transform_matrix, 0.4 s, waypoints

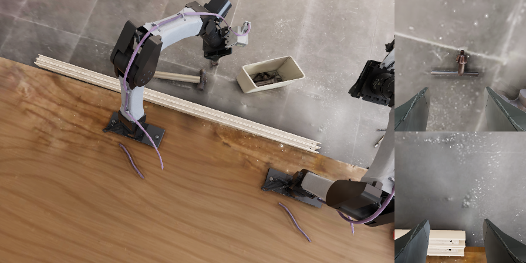R 308 -337 229, 54 3 -84, 6 -100 0, 42. L 371 120 61, 16 -45 -88, -95 -30 -2, 43. Camera -110 22 920, 20 7 -98, 34 -94 0
right matrix: 0.840 0.059 0.540 0.308 0.051 -0.998 0.030 -0.337 0.540 0.002 -0.841 0.229; gripper: 0.042
left matrix: 0.253 -0.954 0.159 0.371 -0.842 -0.298 -0.451 0.120 0.477 -0.020 -0.878 0.061; gripper: 0.043

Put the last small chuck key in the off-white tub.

right matrix: 0.840 0.059 0.539 0.308 0.052 -0.998 0.029 -0.336 0.540 0.004 -0.842 0.229
left matrix: 0.197 -0.975 0.099 0.370 -0.851 -0.221 -0.477 0.120 0.488 0.010 -0.873 -0.009; gripper: 0.042
